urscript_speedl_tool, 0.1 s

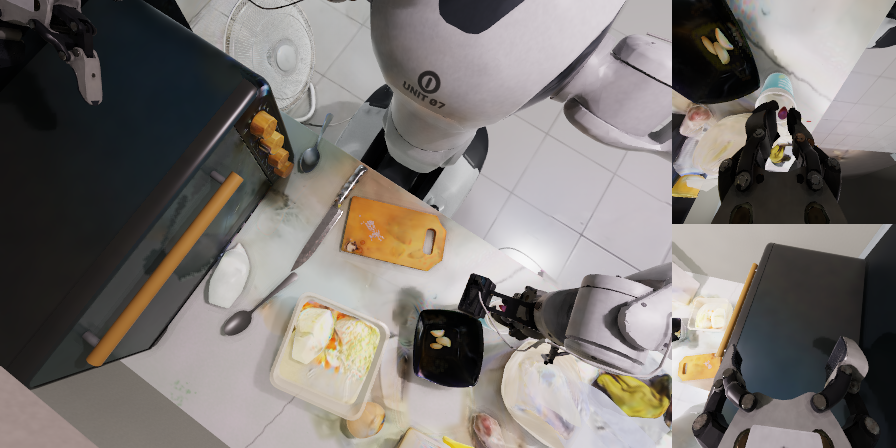R -334 338 219, -29 56 -77, -94 -2 33, 120. L 332 655 -45, 0 100 0, 41 0 91, 11. Camera 771, 0 98 19, 100 0 0

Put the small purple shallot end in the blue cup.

speedl(in_tool([0.000, 0.000, 0.000, 0.00, 0.00, 0.00]), a=5) # right
rq_move(0) # right
speedl(in_tool([-0.009, -0.002, 0.004, 0.00, 0.00, 0.00]), a=5) # left
rq_move(255) # left
